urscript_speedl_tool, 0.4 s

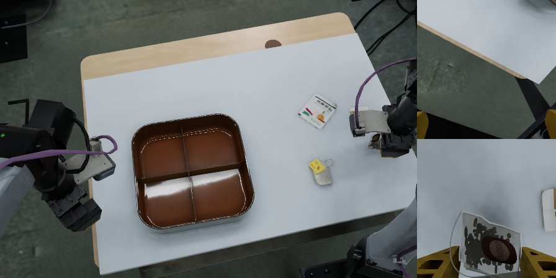R 413 798 368, 0 100 -1, 6 1 100, 43. L -262 704 203, 0 100 -1, 66 0 -75, 92. Camera 852, 0 91 42, 100 0 0

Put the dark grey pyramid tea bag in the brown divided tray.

speedl(in_tool([0.106, -0.008, -0.040, -0.01, 0.00, 0.40]), a=5) # right
rq_move(172) # right
speedl(in_tool([0.000, 0.000, 0.000, 0.00, 0.00, 0.00]), a=5) # left
rq_move(0) # left
